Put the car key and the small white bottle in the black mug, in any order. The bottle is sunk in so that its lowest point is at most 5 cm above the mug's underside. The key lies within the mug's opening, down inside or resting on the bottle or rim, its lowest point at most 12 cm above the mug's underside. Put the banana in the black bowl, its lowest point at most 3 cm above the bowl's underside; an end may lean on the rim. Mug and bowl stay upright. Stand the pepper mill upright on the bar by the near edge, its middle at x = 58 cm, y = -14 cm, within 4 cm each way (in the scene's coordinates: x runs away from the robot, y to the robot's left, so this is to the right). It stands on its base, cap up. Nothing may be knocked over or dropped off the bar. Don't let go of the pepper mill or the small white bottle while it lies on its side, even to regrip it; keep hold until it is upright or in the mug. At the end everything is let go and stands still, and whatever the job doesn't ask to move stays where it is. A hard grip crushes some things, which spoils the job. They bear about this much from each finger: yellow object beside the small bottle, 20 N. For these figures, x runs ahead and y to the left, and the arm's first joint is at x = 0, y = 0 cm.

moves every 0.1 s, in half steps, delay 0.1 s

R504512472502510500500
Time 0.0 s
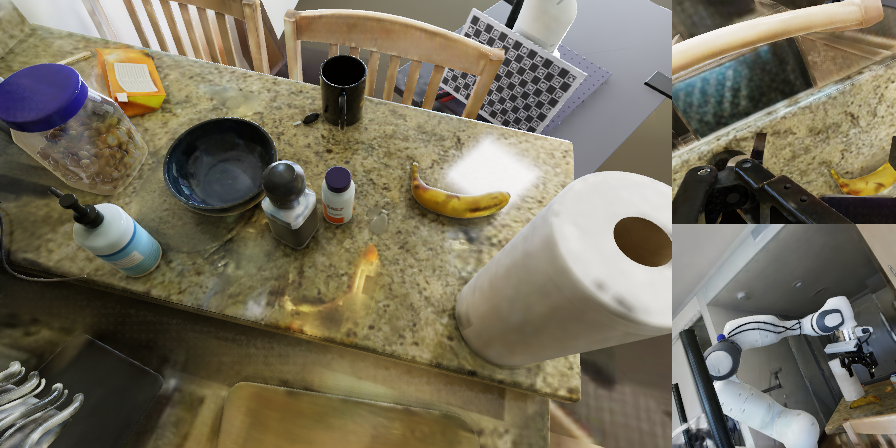C563 R544592400513597480576477439087e638525475

R505524446506518500500
R505524444506518500500
R506532430506522500500
R504534422506526500500
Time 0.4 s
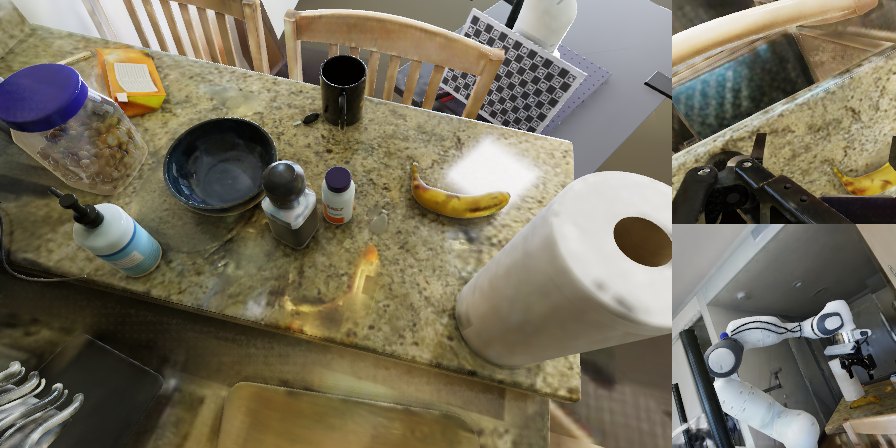C563 R545596394511598482572480433087e637524472

R505538412506530502500
R504530432504524500500
R506530430506524500500
R504530426506528500500
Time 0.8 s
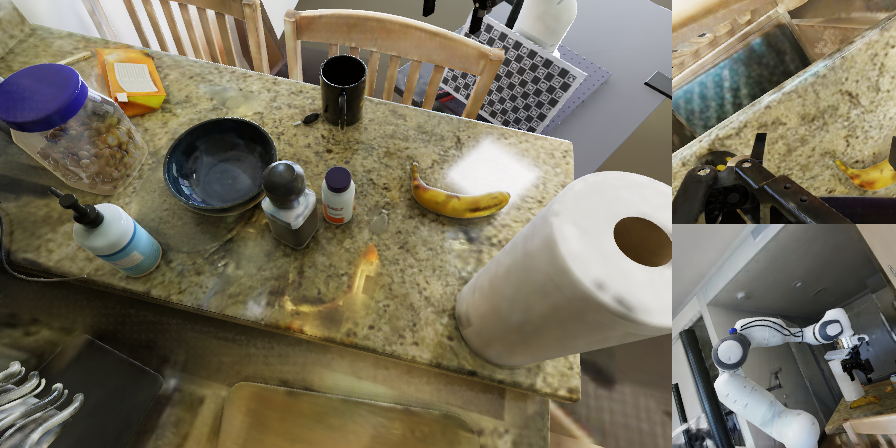C563 R546601383509598485563483425087e634521467

R505534414506532500500
R504528428504524500500
R504530424504526500478
R502528420506528500478
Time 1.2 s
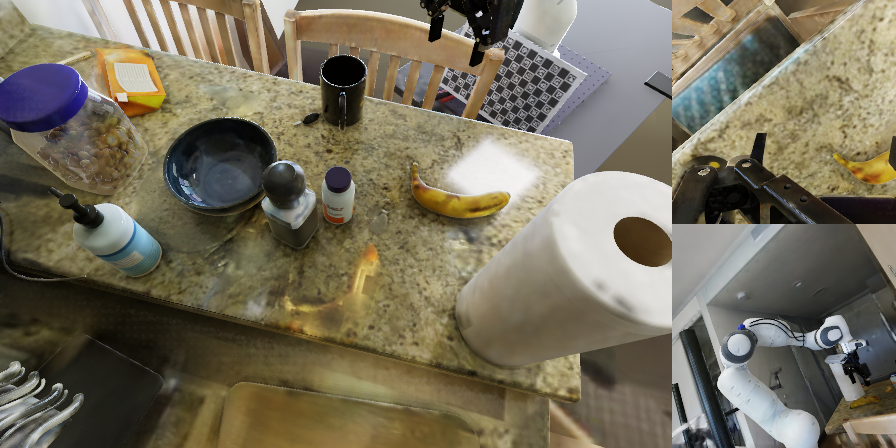C563 R547606373506599487553486417085e631519461

R503530410506532500480
R500522424506524500490
R501524420506524500500
R499524416506528500500
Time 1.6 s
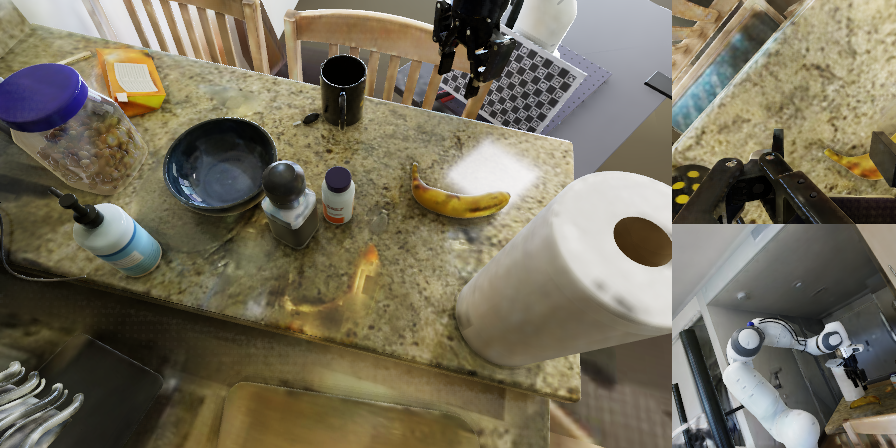C563 R549611363504599490543489410065e627518454

R499528406506532500500
R498522422506524500500
R497524420506524500500
R495526416508528500500
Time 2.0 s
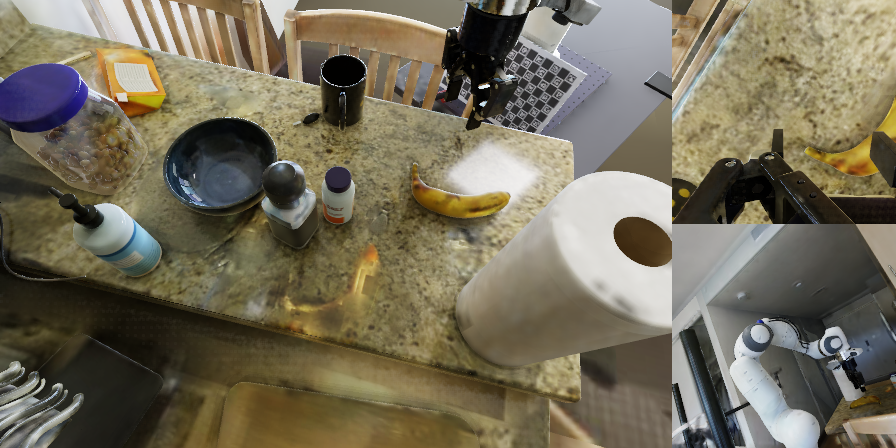C563 R550615351503600492531492405065e621517446

R495528408508530502500
R494522424508524502500
R495524420508524502500
R492522421508524502500
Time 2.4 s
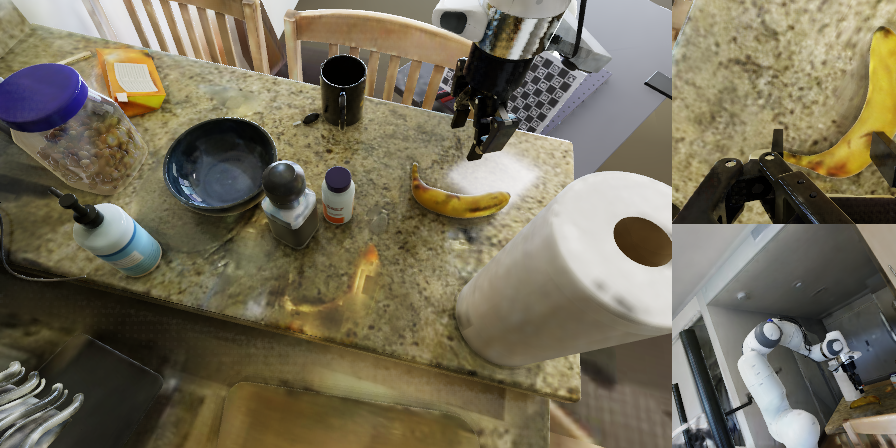C563 R552620341502600495518495402065e616517438

R492520423508524502500
R494520428506522502500
R493514446506516502500
R493510454504512502500
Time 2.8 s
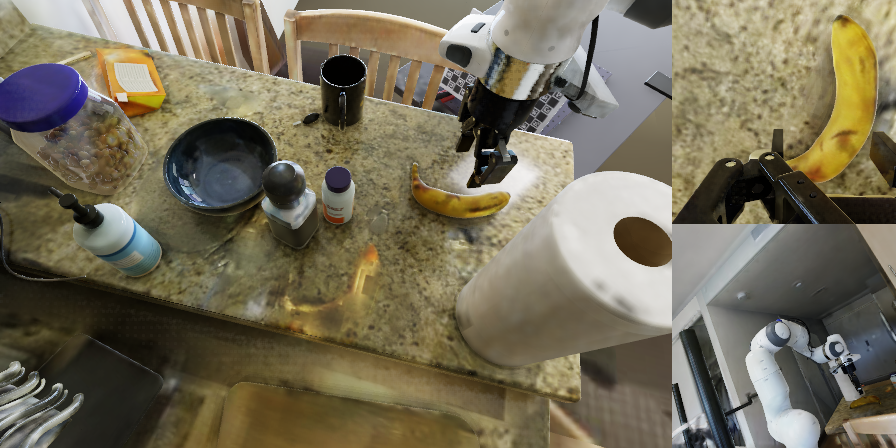C563 R552623331501600498508498400065e610518431

R492504460504510502500
R494502464504508502500
R496500468504508502500
R496500472504506502500
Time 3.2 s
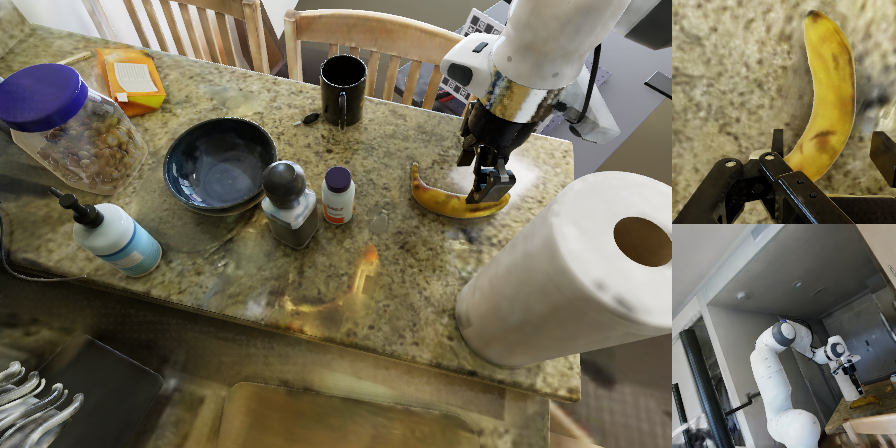C563 R552625327501600498504498400065e607520427

R495500476504506502500
R497500476504506502500
R497500478504506500500
R497498484
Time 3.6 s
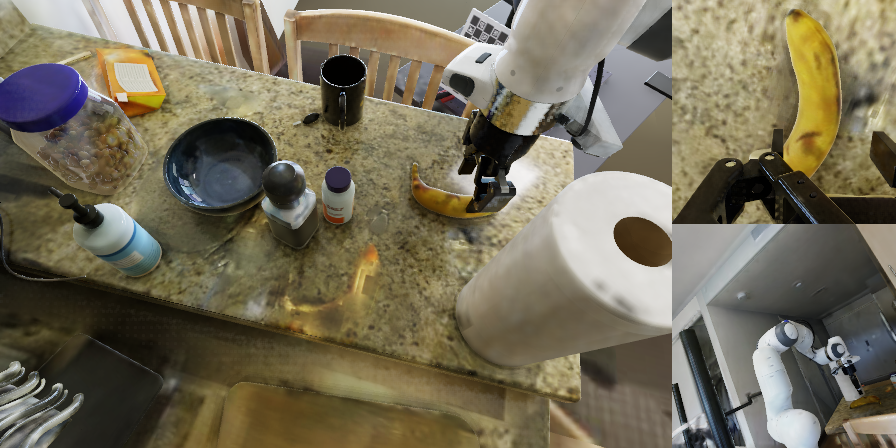C563 R552626324500600499502499400065e606520425

R497498490
R496496494
R498494498
R498492498
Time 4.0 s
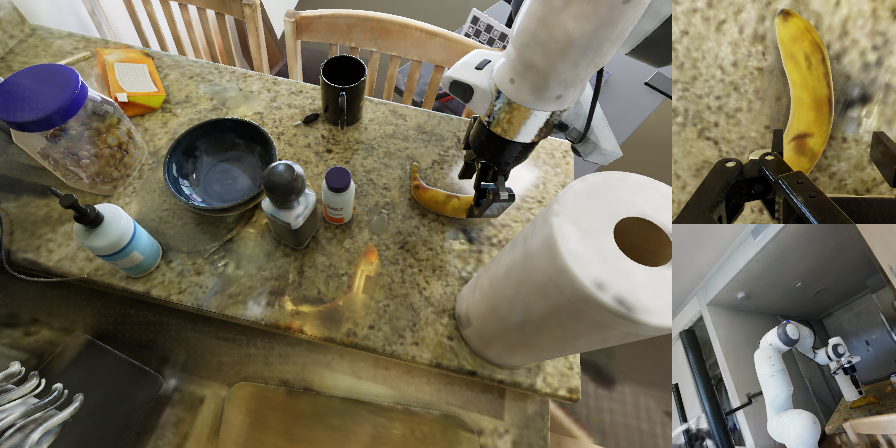C563 R552626322501600499501499400065e605521423

R498492498
R498494498
hold
hold
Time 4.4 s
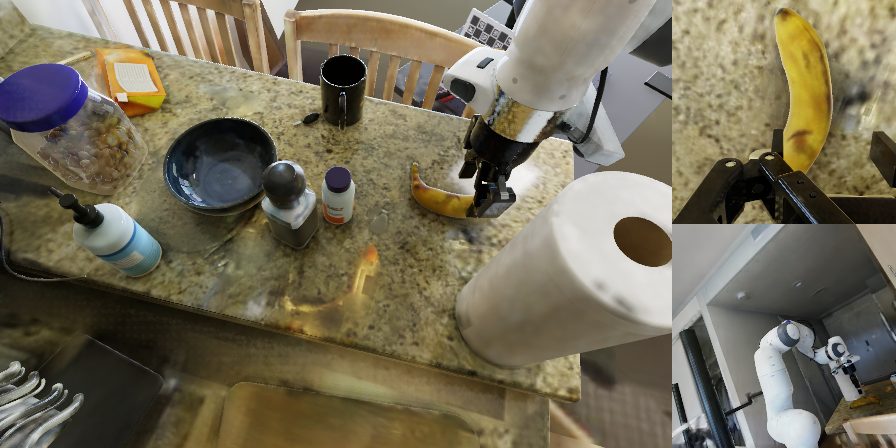C563 R552625322500600500501500400065e605521423

hold
hold
hold
hold
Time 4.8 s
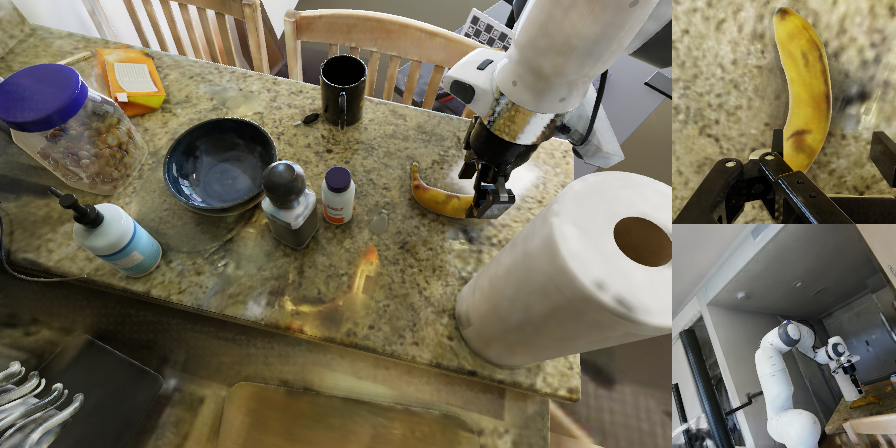C563 R552625322500600500500500400065e604521423

hold
R502516506500504502500
R503534510500506502500
R505550510500506500500
R503562510
R502558506
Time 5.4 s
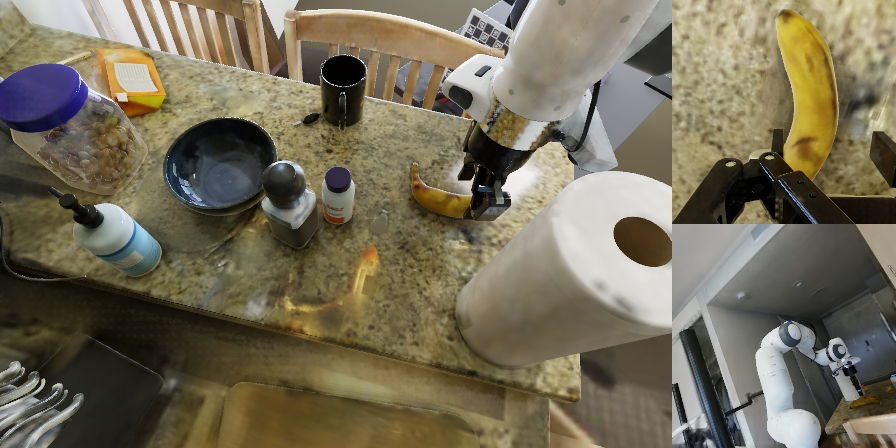C563 R552630323501600502498502400065e604522422

R500552504
R498538502
R498528502496500504500
R498516502496500504500
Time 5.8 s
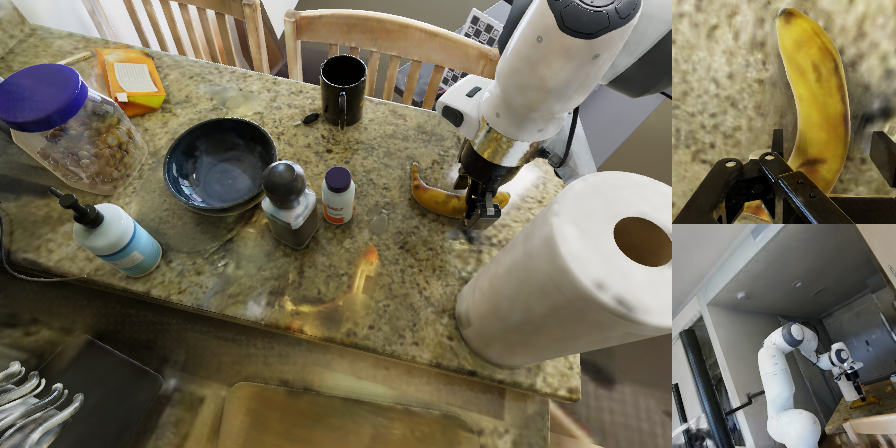C563 R552636323501600503498503400065e602522420

R498510502496500504500
R498506502494500504500
R498506502494502504500
R500506504496502502473
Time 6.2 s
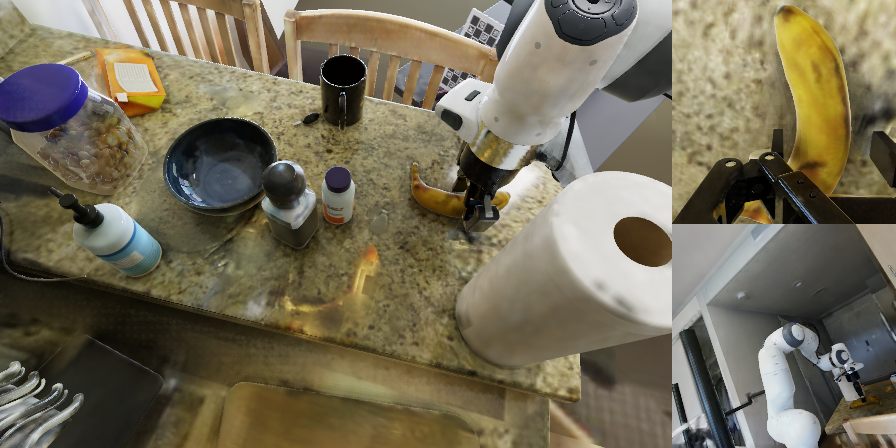C563 R552637323501600502498502400065e602523419

R500506504496500502473
R500504506496500502475
R500500506498500502484
R500496506498500502493
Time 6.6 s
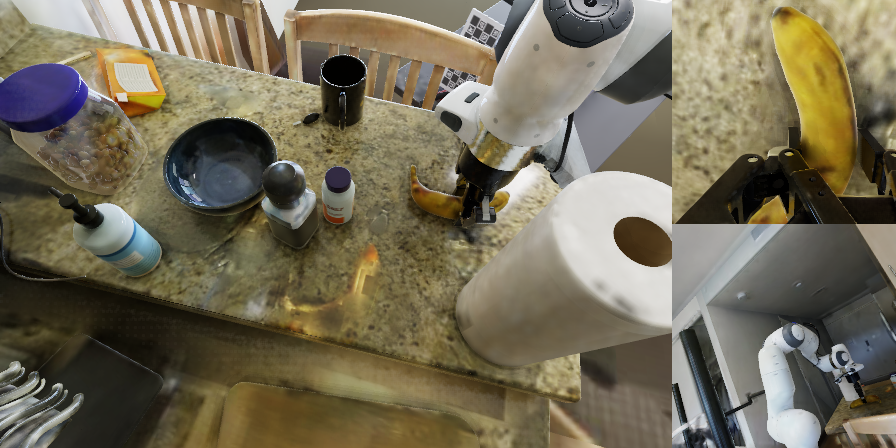C563 R552638323500600501497501400039e602523420

R500494504
R500494504
R502496502
hold
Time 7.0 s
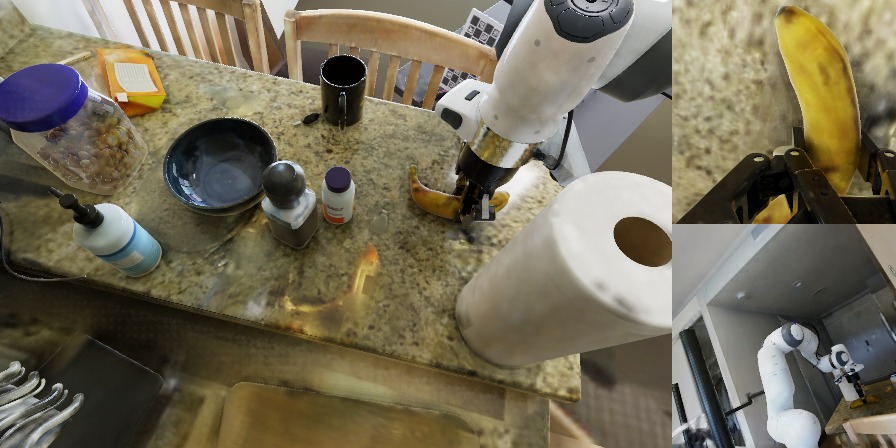C563 R552638324500600500497500400039e602522420

hold
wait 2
R498478500
R498458500
R500430500
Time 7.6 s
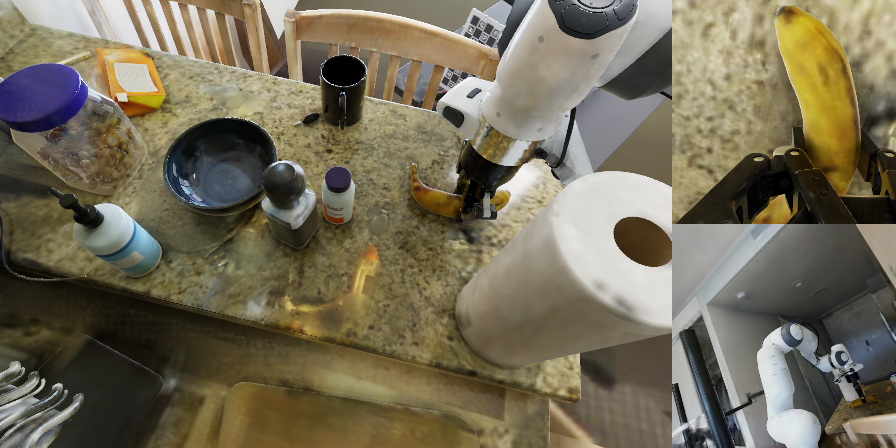C563 R552636324499600500497500400039e603522421

R502410500
R504426500
R504454498
R506482498502500494500
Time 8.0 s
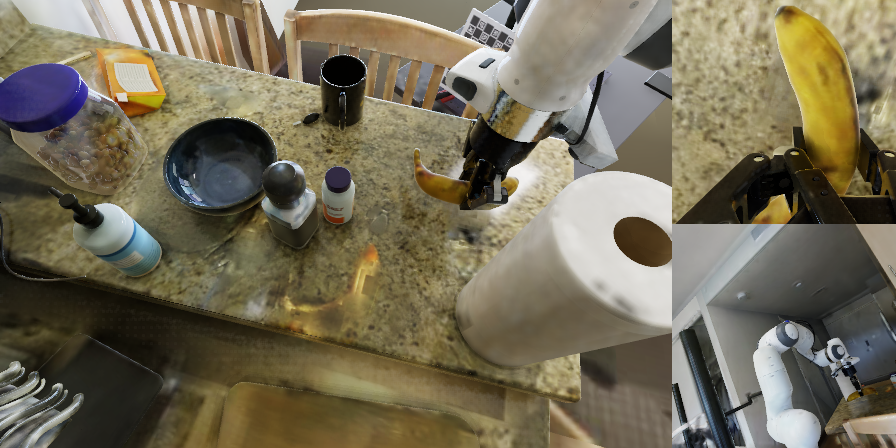C563 R551625324497600499497499400039e606520425

R506498496502500492500
R504502496502500492500
R504502496502498492500
R502500494502498494500
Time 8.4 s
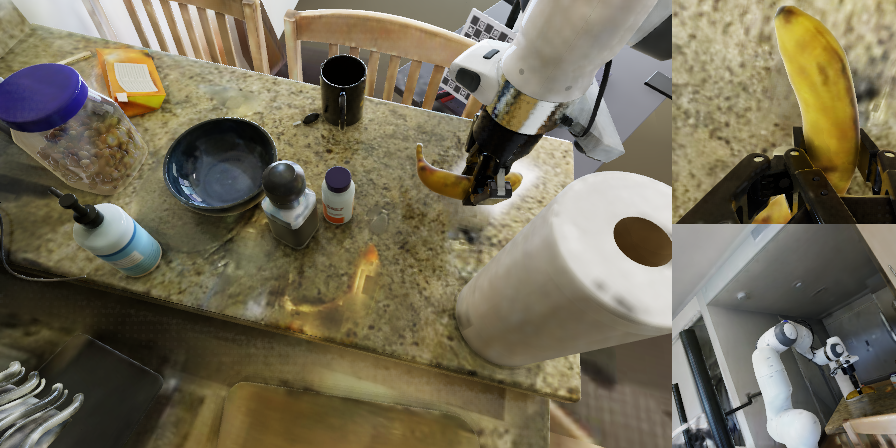C563 R552625325498600500497500400039e607520425

R500500492
R498502492
R498502494
R498502496
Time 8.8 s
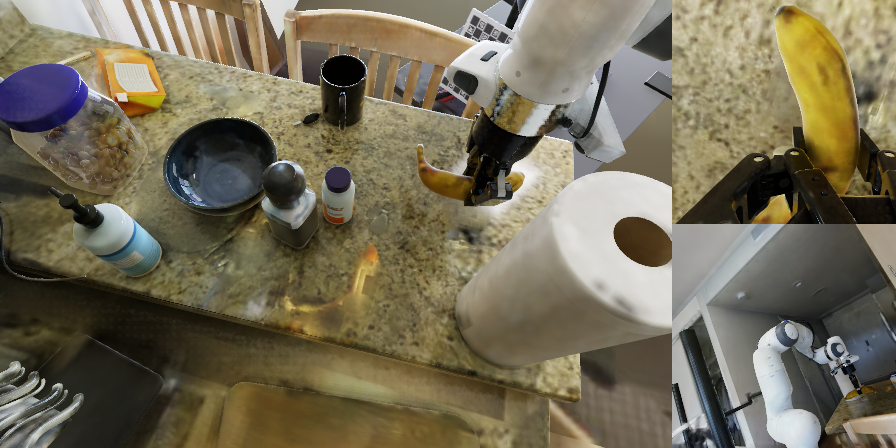C563 R552625324500600500497500400039e606520424

hold
hold
hold
hold
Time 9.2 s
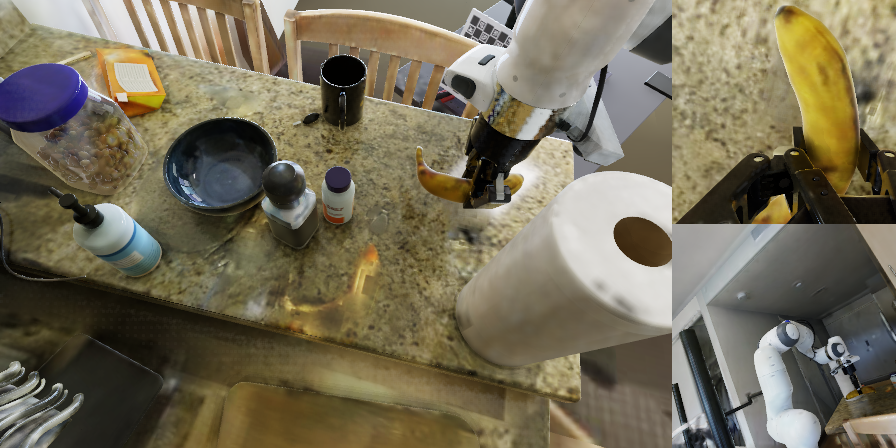C563 R552625323500600500497500400039e605521424

R479482509500490504500
R459466514500480508500
R428446528499470512500
R407434545499462516500
R401436555501460518500
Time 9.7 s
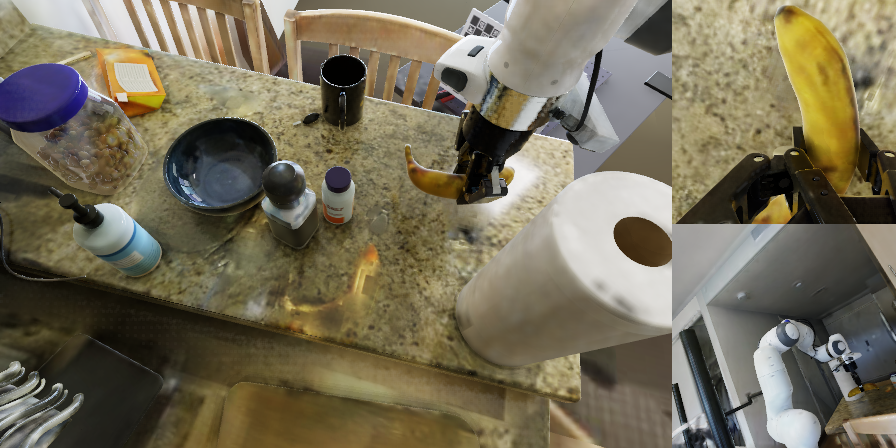C563 R545620325498600499510499401039e605520425

R407442559501462518500
R415450557501464518500
R419456556503464516500
R419460554501464518500
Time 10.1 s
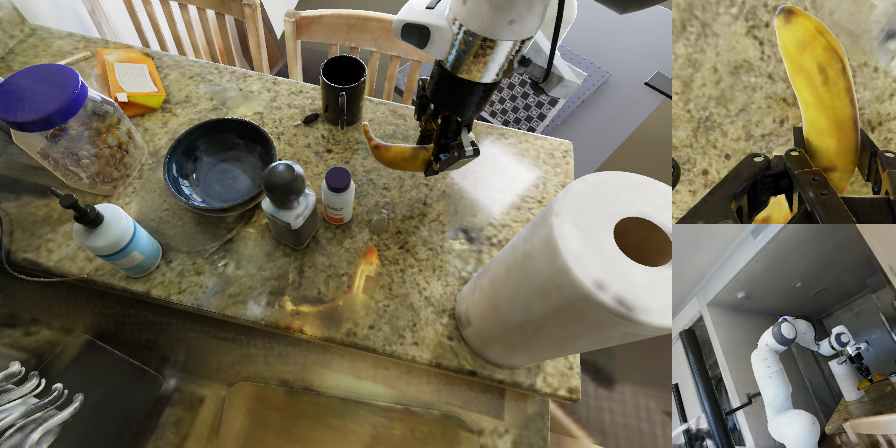C563 R531612332492600497529500404039e605519429

R415462553501464518500
R411466549501462518500
R407468545499462518500
R406470541499464520500
